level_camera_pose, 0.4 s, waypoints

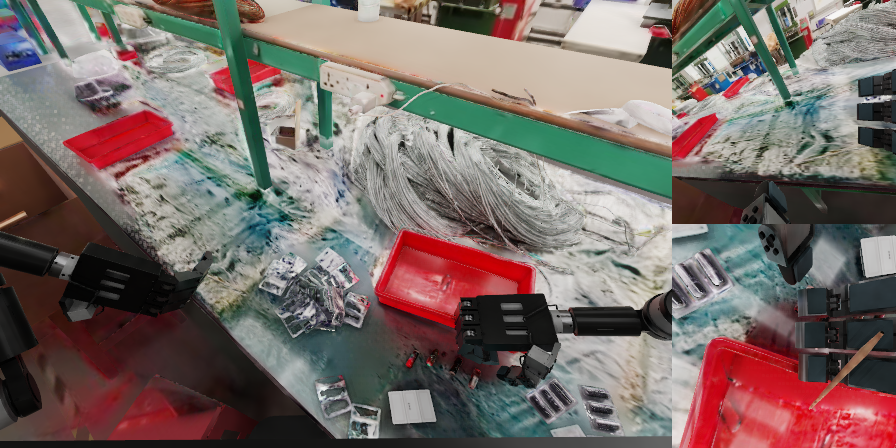R 320 701 253, 28 95 -11, 62 -27 -74, 9, tips -111 -72 125, -88 -85 118, -64 -102 117, -43 -121 111. L -424 570 422, -31 35 89, 95 5 31, 114, tips -111 41 144, -161 174 130, -136 197 129, -109 215 122. Base. Camera 768, -1 72 70, 100 1 0
R580675313528595489562473426009t500500500i500500500m500500500r500500500 L394643355469535589595505531114t500500500i500500500m500500500r500500500 B500500500

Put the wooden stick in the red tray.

R580675314528595489563473427008 Lm501499500
